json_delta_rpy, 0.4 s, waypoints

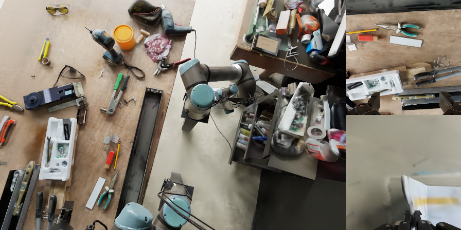R -229 -584 130, 24 7 -97, 28 -96 0, 9. L 377 328 1266, 45 3 -89, -2 100 2, 88. Camera 76 28 1942, 5 -19 -98, -97 -24 0

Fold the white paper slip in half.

{"right": {"position": {"x": 11.9, "y": -89.8, "z": 0.0}, "rotation": {"roll": -3.9, "pitch": 6.1, "yaw": -0.9}, "grip": 0.00}}
